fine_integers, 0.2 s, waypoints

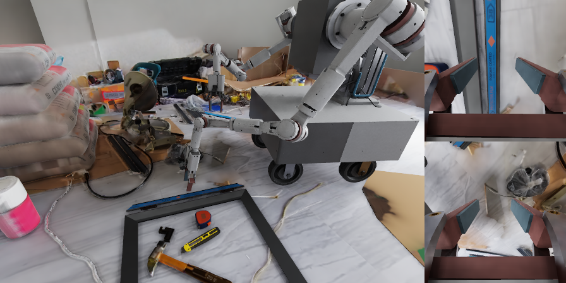R 458 -122 312, 2 10 -99, 94 -34 -2, 56. L 617 227 75, 20 3 -98, 23 -97 1, 65. Camera 551 992 733, -6 -87 -49, -100 6 0
45762,-12204,31239,-25111,-17590,-1116,5587,61706,22691,7456,-30936,-3552,-3192,6516

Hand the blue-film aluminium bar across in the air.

45984,-18355,24674,-27667,-13021,-876,5777,61375,22938,6972,-30878,-3540,-3118,6560
